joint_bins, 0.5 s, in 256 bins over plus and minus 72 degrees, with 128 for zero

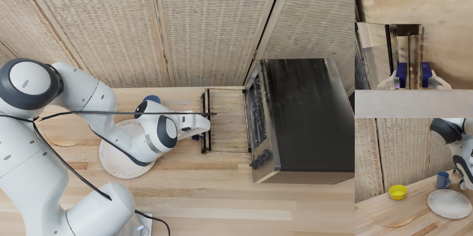R joints 41 54 -59 -153 -16 190 59, 352 -269 34, -1 -65 -76, 0 76 -65, 21. Camera -1 -250 919, 44 7 -89, 3 -100 -6

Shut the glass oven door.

128 128 128 128 128 128 128 68
